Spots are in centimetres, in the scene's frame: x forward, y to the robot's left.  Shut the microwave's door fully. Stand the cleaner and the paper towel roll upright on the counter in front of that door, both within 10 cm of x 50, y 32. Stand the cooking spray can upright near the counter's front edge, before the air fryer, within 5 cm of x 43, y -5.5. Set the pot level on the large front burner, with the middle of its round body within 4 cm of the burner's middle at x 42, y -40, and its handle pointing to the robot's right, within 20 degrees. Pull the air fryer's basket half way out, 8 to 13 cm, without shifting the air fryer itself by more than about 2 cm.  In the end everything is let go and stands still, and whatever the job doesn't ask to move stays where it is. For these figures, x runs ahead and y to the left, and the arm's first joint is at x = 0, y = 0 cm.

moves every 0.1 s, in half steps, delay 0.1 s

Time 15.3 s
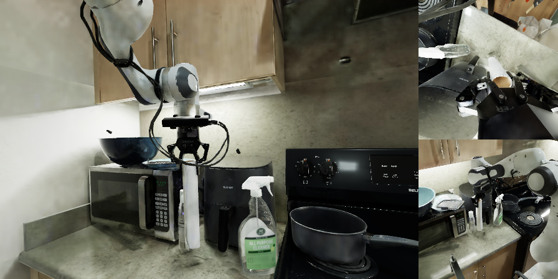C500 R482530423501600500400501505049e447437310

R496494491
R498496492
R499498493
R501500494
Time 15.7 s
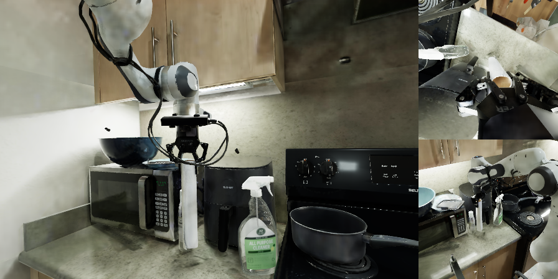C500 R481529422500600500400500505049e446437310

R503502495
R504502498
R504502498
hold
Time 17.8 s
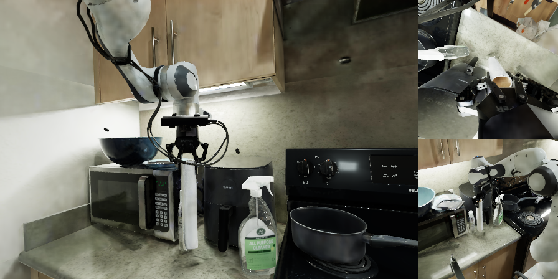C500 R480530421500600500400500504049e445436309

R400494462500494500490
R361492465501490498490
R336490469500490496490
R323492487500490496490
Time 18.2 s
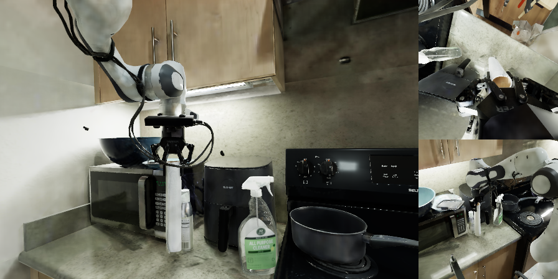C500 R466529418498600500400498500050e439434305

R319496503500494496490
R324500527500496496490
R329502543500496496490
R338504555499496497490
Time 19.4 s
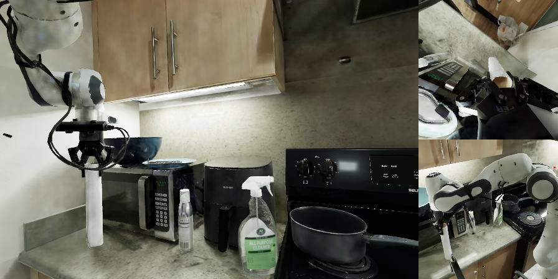C500 R396530430499600503401500486049e433438316

R467548534495504497490
R485544526496504495490
R493538524498506496490
R498526524500506496490
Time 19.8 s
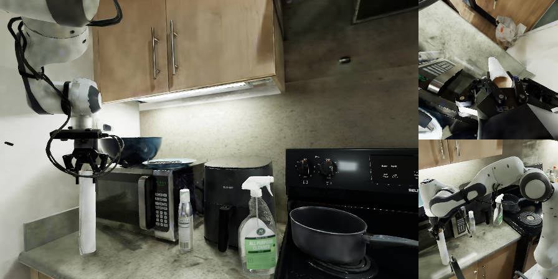C500 R391537432499600500401499484049e434441323

R498518524502506497490
R499510522502504497490
R498506520501504494490
R499506518501504494490
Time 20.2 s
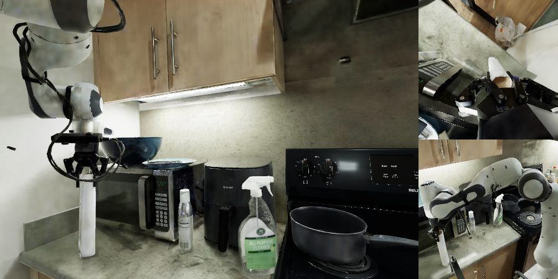C500 R391539433498600500401498485049e434442325

R499504518501504494490
R499504518500506496490
R499504518
R499504513
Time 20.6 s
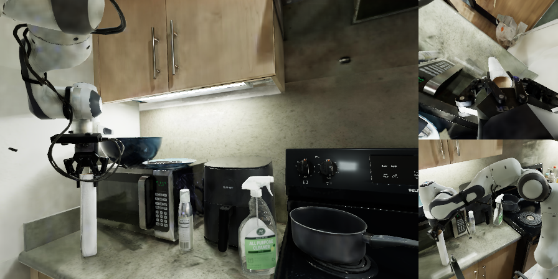C500 R391539434500600501401500486049e434443325

R502502505
hold
R502502497
R503502495
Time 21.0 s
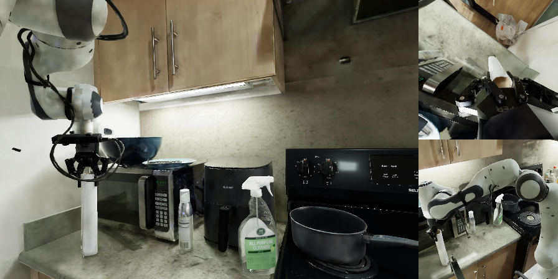C500 R391539436500600500401500487049e434444327

R503502495
R503502495
R501502494
R503502495
R503502495
R503502495
R503502495
R502502497
R502502497501498498530
R502502497501498498530
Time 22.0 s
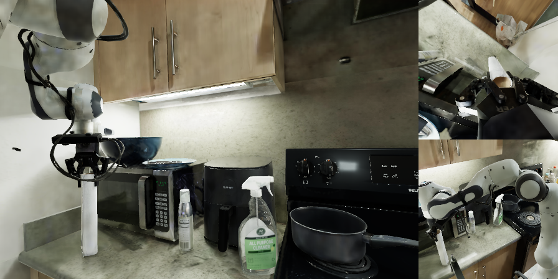C500 R391539435500600500401500487049e434444327

R502502497501500498530
R500500500502500501523
R497496501502500501513
R496494502
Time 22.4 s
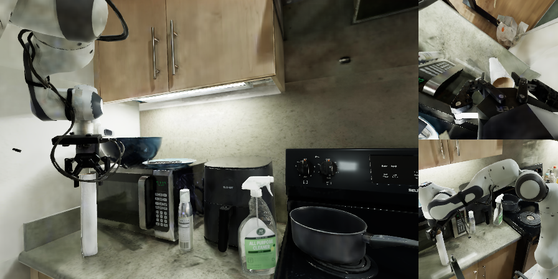C500 R391540435501600499401501487078e434444327

R496494502
R496494502
R496494502
R496494502
R498494503
R499494502
hold
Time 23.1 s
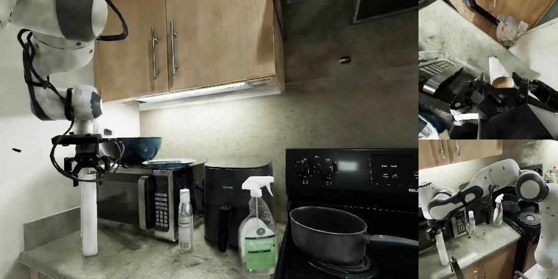C500 R391540435501600500401501487079e434444327

R498480499
R498462499
R499430497
R499402493
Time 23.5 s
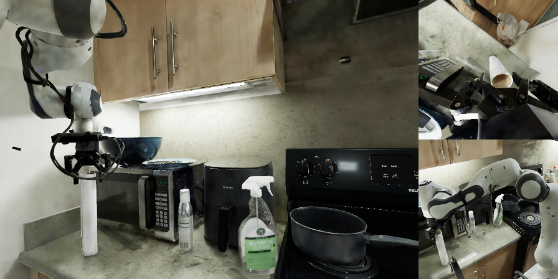C500 R391537436501600502401502487079e434443326

R512398486496504502500
R525406480496508502500
R553434471495518504500
R577460461495526504500
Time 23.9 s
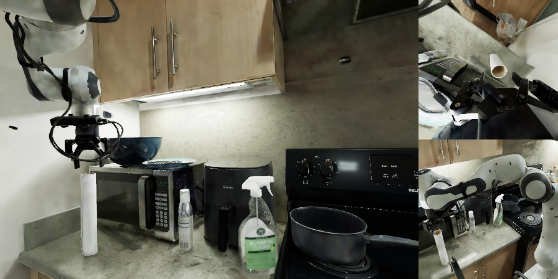C500 R392523436502600504400502491079e432440321

R616482449495540504500
R642498436495552504500
R662504424496564502500
R671506422499570502500
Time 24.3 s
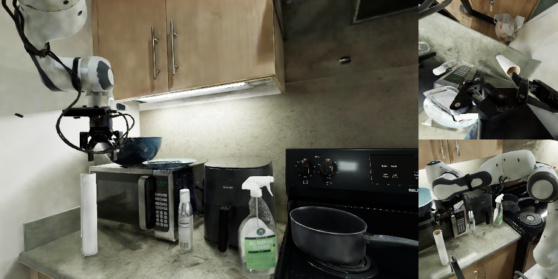C500 R409519431500600502401500510079e433437313

R672504420501572503500
R668506418503574502500
R667506420505574503500
R664506421505574503500
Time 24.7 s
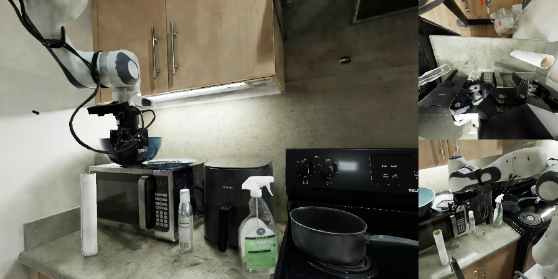C500 R436518422501600502411500545079e431433302

R663508427504572505500
R662508433502572504500
R662510445504572505500
R661510455504572505500
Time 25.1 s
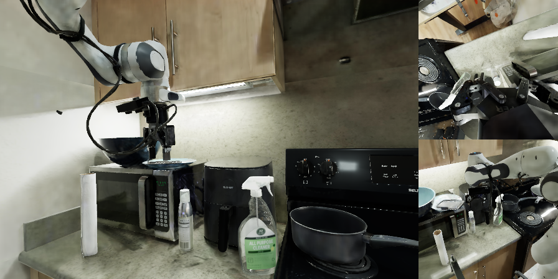C500 R463517412502600504433498574079e430431295

R664512466503572506500
R665514476503572506500
R666516491503570506500
R670516504502568505500
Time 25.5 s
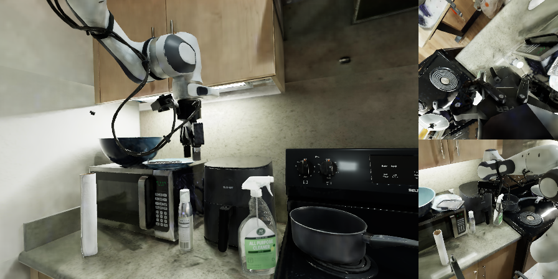C500 R489517405503600506464495593079e434431295

R663518512501564507500
R657518515499560506500
R640520517497552505500
R626518516497546505500
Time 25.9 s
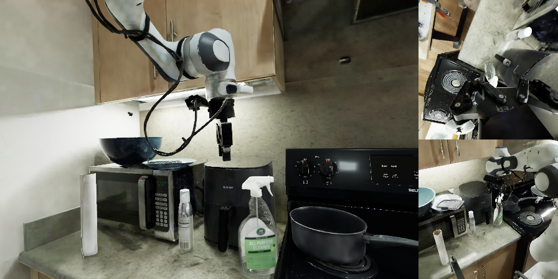C500 R512517404503600508497492600079e443433300

R604516515495538504500
R588516511495532504500
R567514508495524504500
R553514505494518506500
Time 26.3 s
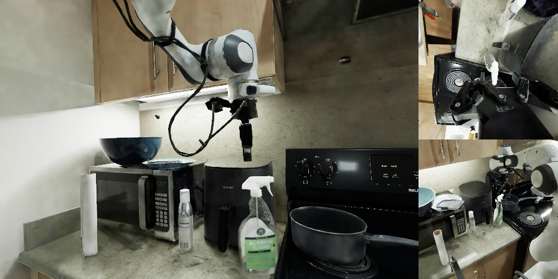C500 R527518405504599509516490598079e451436304

R533514503493512505500
R521514500493508505500
R512514500494504503500
R508514498494502503500
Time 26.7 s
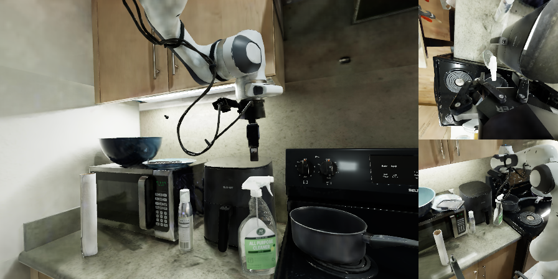C500 R532518406504599510522490597079e454437306

R508514498494500503500
R506514497494500503500
R507514499494500503500
R506510501
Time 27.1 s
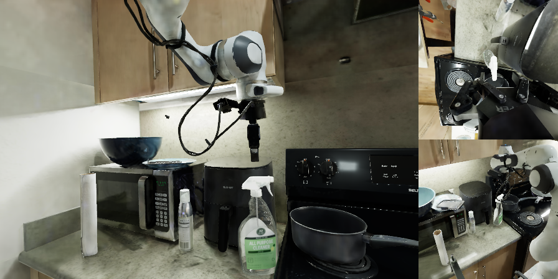C500 R532519405504600508522492597079e455438307

R503506502
hold
R497498501
R496496500
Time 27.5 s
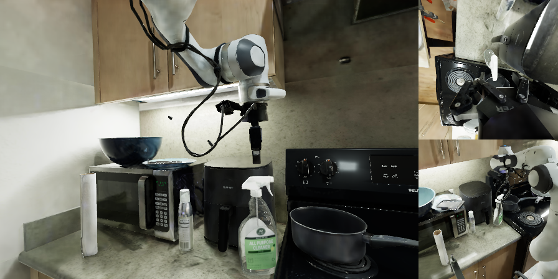C500 R533520405503600506523493597079e456439308

R496496500
R497498498
hold
R498500496
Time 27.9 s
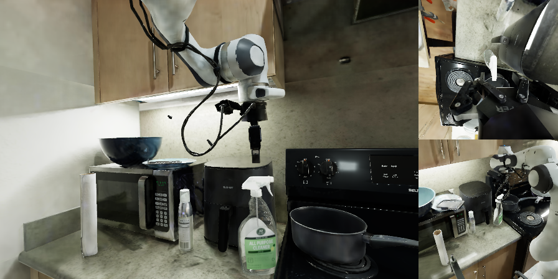C500 R533520406503600506522493597079e456439308

R498500496
R498500496
R498500496
R498500496
R498500496
R498500496
R498500496
R498500496
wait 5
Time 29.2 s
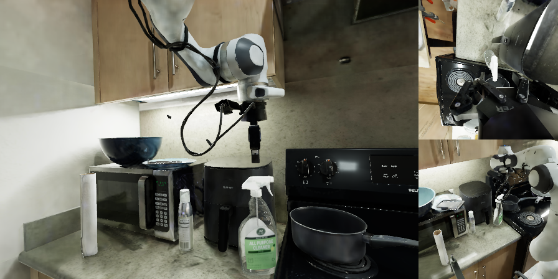C500 R533520405503600506522494597079e456439308

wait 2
R502516501
R501530503
R501558503
R502582505
R502594505
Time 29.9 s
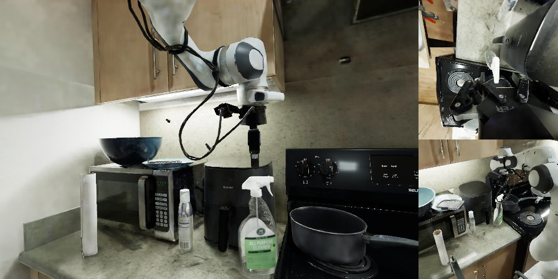C500 R532524404502600506522494597079e456439308

R503598506501498498500
R506586510
R506574510
R507556513
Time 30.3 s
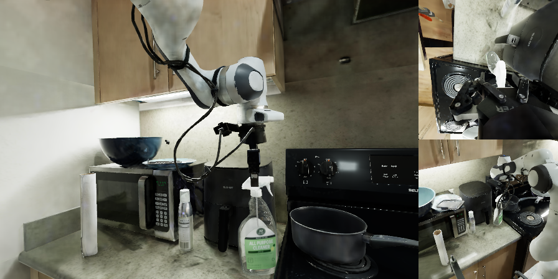C500 R531537404502600505522494597079e458440309

R507542513
R508526514
R508516514
R508510514
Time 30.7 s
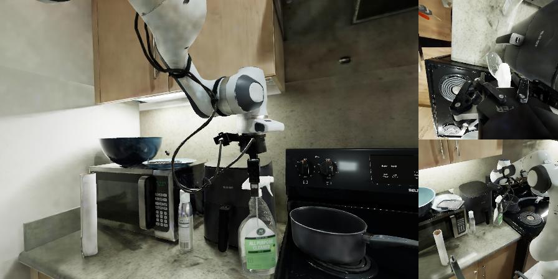C500 R531542404502600505522494597079e459440310

R508508514
R508508514
R508508514
R507508511
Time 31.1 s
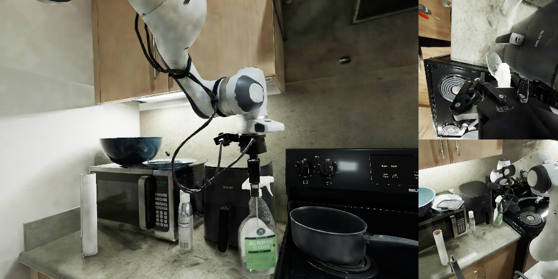C500 R531543404502600506521494597079e459441310

R506506510
R505502507
R504500505
R505496503
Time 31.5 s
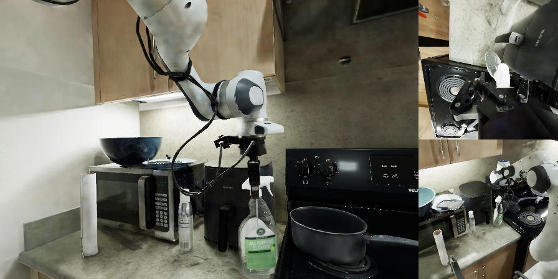C500 R531544405503600506521493597079e459441311

R503496502
hold
hold
hold
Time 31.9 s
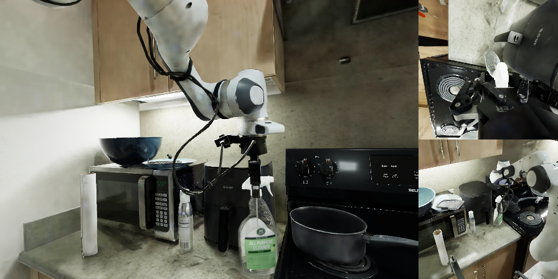C500 R532543405503600506522493597079e460441311

hold
hold
R498500499499498502460
R498500499499498502460
R498500499499498502460
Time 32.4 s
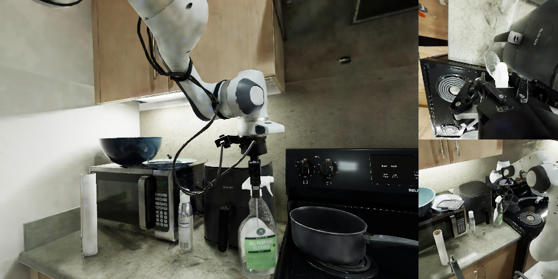C500 R532544406503600506522493597072e460441311

R497500498499498502460
R497498498499498502460
R498498499500498500460
R498498499500498500463
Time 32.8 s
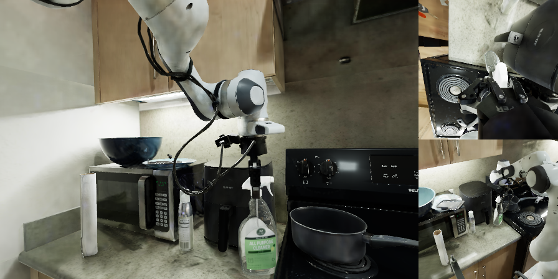C500 R532544405503600506522493597035e460441311

R498500499502498501468
R498500499502498501468
R498500499502498501468
hold
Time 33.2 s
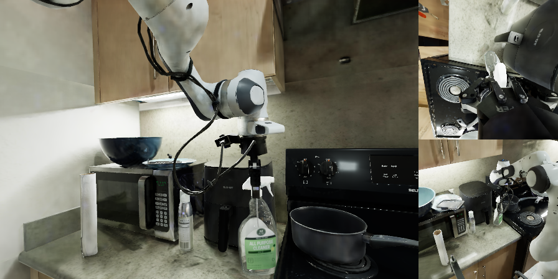C500 R532544405503600506521494597033e460441311

hold
hold
hold
R498460499
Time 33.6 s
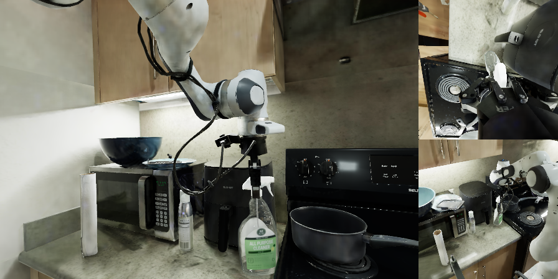C500 R532544405503600506521494598033e460441311

R498420499
R498420499
R499428502
R499448502
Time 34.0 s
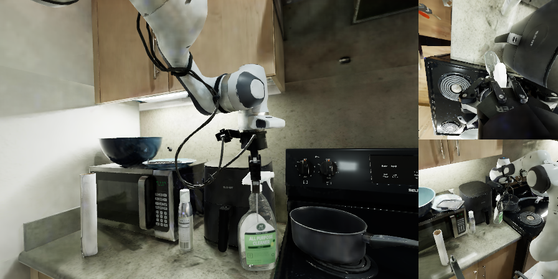C500 R532539405502600505520494598033e459441311

R498468499
R498478499
R497480501
R500480500
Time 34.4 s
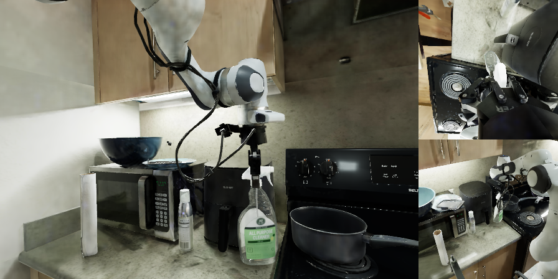C500 R532536405502600506520494598033e458440310

R500482500
R500486500
R498494499
hold
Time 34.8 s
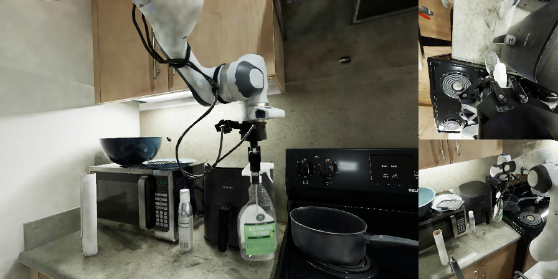C500 R532533405502600507521493598033e457440309

R500504500
R500506500
R500506500
R492498486500498500490
R484492472500494500490
R458480449498486499490
R435468429498480499490
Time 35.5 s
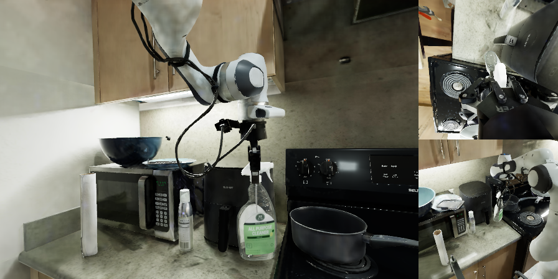C500 R531533404502600507519493598033e456439308

R404462425499474497490
R381462426501470498490
R356472446502468497490
R338482466500466496490
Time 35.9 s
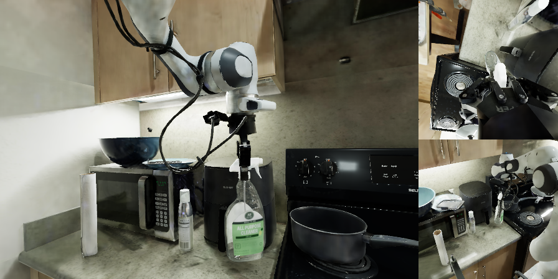C500 R520528397500600507506493600033e447434301

R328496492500466496490
R324506515500466496490
R327512529502466497490
R336514538505466496490
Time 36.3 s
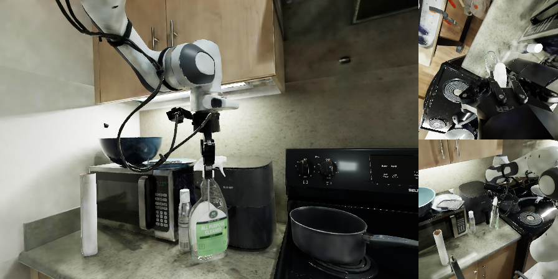C500 R493527397498600505488495599033e435431294

R343514542505466496490
R347512547507468495490
R346512548506468497490
R347512551506468497490
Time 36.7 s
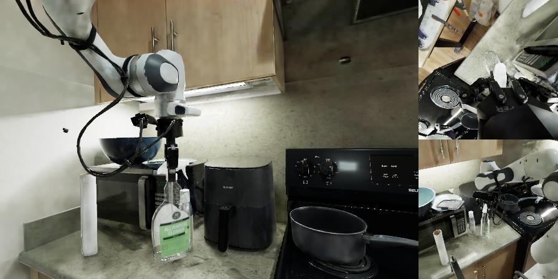C500 R467530404497600505470495595033e429431292

R352510550506470497490
R359510551506472497490
R369512552506476497490
R377514555505478498490
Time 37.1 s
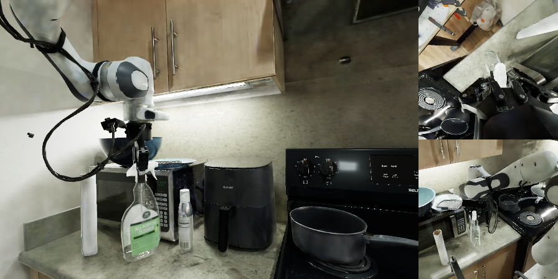C500 R443531409497600505452494588033e426431292

R391514555505482498490
R401512557505484498490
R421522554504488498490
R439532551504492498490
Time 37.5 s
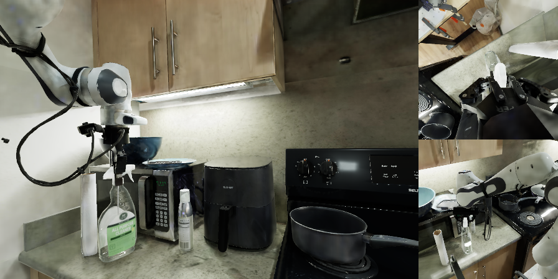C500 R425533413496600505442493581033e426431295

R462544543504496498490
R478550538
R493544533505502496490
R499538527505504496490
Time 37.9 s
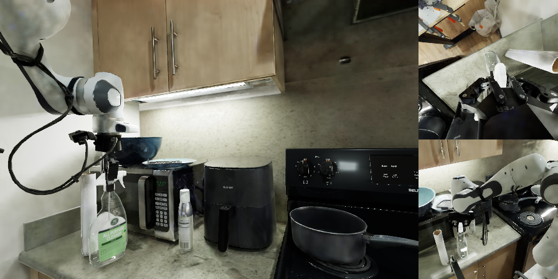C500 R418539416495600505438493578033e428432300

R501526523506504494490
R501518519506504494490
R500510516506504494490
R500506516506504494490
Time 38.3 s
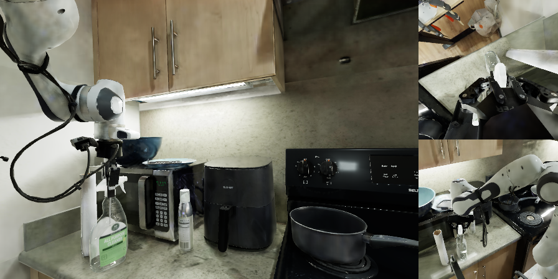C500 R418543417494600504438493578033e430433304

R501504514506504494490
R501504514506504494490
R501504514506504494490
R501504514506504494490
R500504512505504496490
R501504507
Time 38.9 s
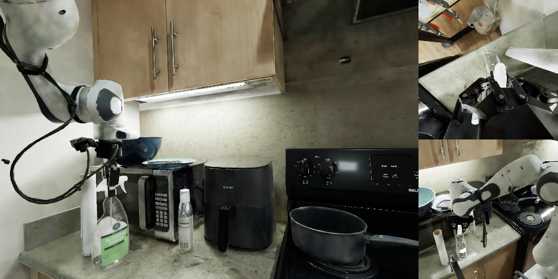C500 R418543419496600506438493578032e430433304

R502502504
R503502502
R504502500
hold
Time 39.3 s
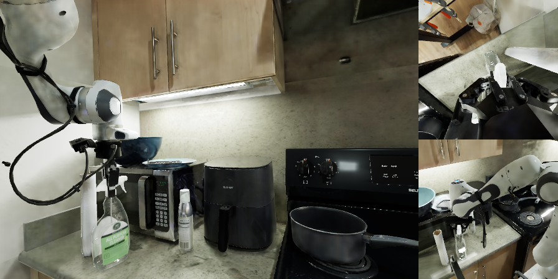C500 R418543419497600507439492579032e430433304

hold
hold
hold
R501502498498500499540
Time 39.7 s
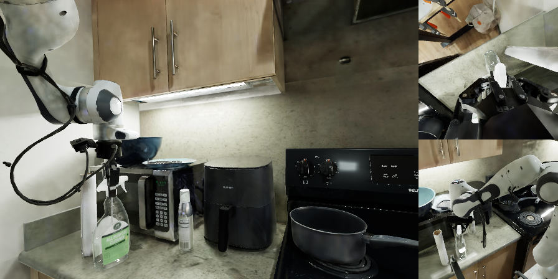C500 R418543420497600507439492579032e430433304

R501502498498500499540
R499502497498500499540
R499502497497500501538
R497502498499500502530
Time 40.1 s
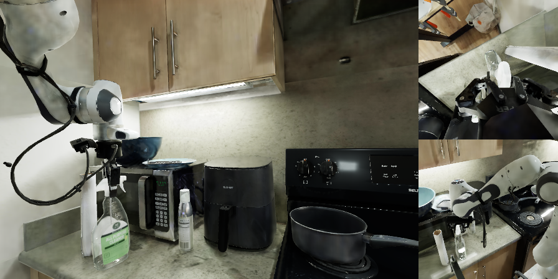C500 R418543420497600507439492579055e430433304

R497502498499500502520
R497502498499500502511
R497502498
R497502498
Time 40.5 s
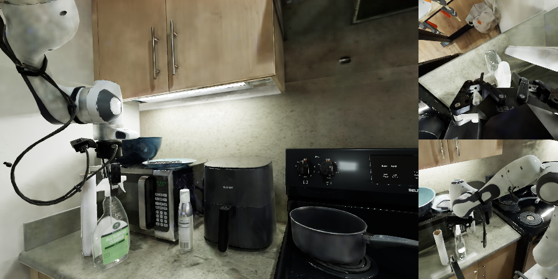C500 R418543420497600507439492579080e430433304

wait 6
R498482499
R498464499
R499428497
R502394497
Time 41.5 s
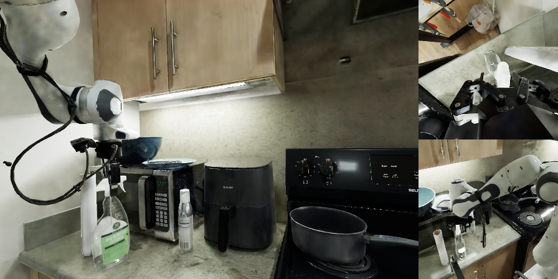C500 R418542420496600507439492579080e430433304

R510382494501494498500
R520382493502490497500
R541412489505480496500
R560438488505472496500
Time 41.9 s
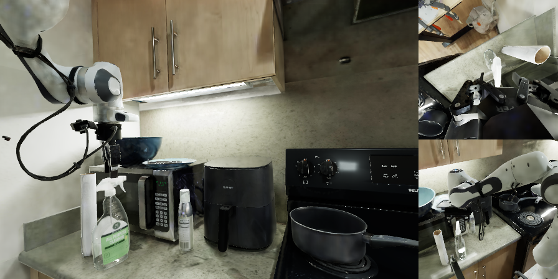C500 R419528420497600508439492578080e428432299

R590470487508458493500
R614488486511448493500
R638504484515436490500
R652510483520430489500
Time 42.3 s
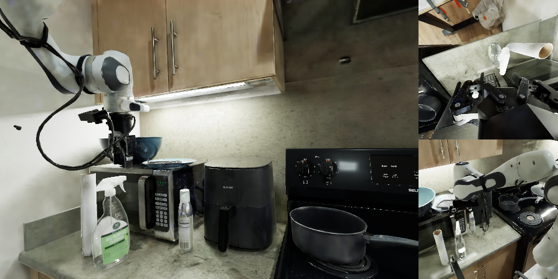C500 R431522420498599512424491565080e427431295

R655514486524424486500
R650516491526422487500
R636520503527424485500
R624526517525424484500
